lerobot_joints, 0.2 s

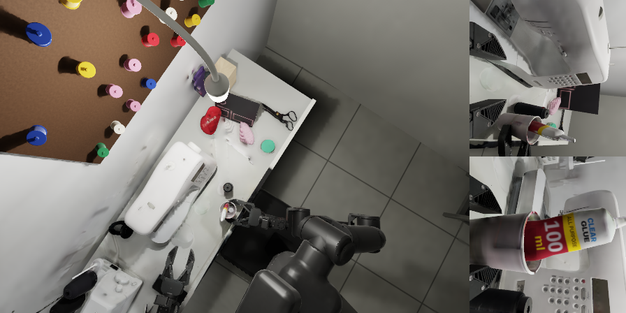R joints 50 -21 19 -121 3 -19 -8, 277 -89 86, 92 37 -13, 37 -93 0, 64. L joints 31 56 18 -141 42 29 -39, 329 128 205, 34 -85 -40, -92 -39 4, 56. Camera 316 -211 1154, 6 -9 -99, -82 -57 0
{"right_j1.pos": 49.8, "right_j2.pos": -21.0, "right_j3.pos": 19.1, "right_j4.pos": -120.6, "right_j5.pos": 2.7, "right_j6.pos": -19.4, "right_j7.pos": -8.4, "right_grip.pos": 59, "left_j1.pos": 30.6, "left_j2.pos": 56.3, "left_j3.pos": 17.5, "left_j4.pos": -141.4, "left_j5.pos": 42.4, "left_j6.pos": 29.2, "left_j7.pos": -39.2, "left_grip.pos": 52}

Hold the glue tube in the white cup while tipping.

{"right_j1.pos": 48.3, "right_j2.pos": -20.3, "right_j3.pos": 20.7, "right_j4.pos": -120.5, "right_j5.pos": 3.7, "right_j6.pos": -18.1, "right_j7.pos": -8.8, "right_grip.pos": 21, "left_j1.pos": 29.0, "left_j2.pos": 57.3, "left_j3.pos": 16.4, "left_j4.pos": -141.1, "left_j5.pos": 42.6, "left_j6.pos": 29.4, "left_j7.pos": -39.6, "left_grip.pos": 51}
